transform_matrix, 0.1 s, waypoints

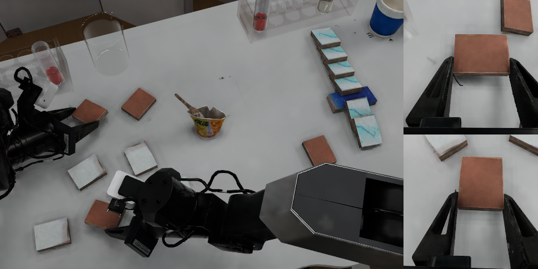R 304 140 33, 40 70 -60, 80 -59 -15, 42. L 510 161 31, 44 -72 -54, -76 -62 20, 55. Camera 78 73 741, 42 -14 -90, -32 -95 0
right matrix: 0.455 0.796 0.399 0.304 0.416 -0.586 0.695 0.140 0.787 -0.150 -0.598 0.033; gripper: 0.042
left matrix: 0.479 -0.761 0.437 0.510 -0.321 -0.615 -0.720 0.161 0.817 0.205 -0.539 0.031; gripper: 0.055

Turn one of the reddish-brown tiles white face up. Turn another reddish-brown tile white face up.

right matrix: 0.499 0.797 0.340 0.313 0.403 -0.561 0.723 0.153 0.767 -0.224 -0.601 0.055; gripper: 0.000
left matrix: 0.534 -0.723 0.438 0.521 -0.264 -0.635 -0.726 0.150 0.803 0.272 -0.530 0.046; gripper: 0.013
